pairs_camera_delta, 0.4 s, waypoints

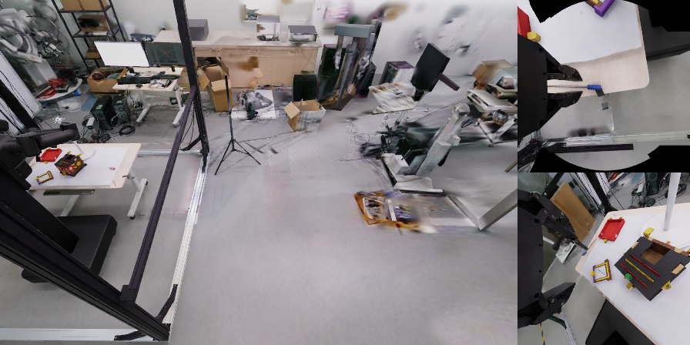R -1847 -128 2081, -56 46 69, 34 89 -31, 108. L -2192 -24 2308, 0 71 71, -99 -10 10, 27. Camera 1713, 0 -67 -74

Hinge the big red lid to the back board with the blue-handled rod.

R: rotation rx=+0.1 ry=+0.0 rz=+0.0 grip=+1 | L: position x=-2 y=+9 z=+18 rotation rx=+0.8 ry=+0.2 rz=+0.3 grip=-1
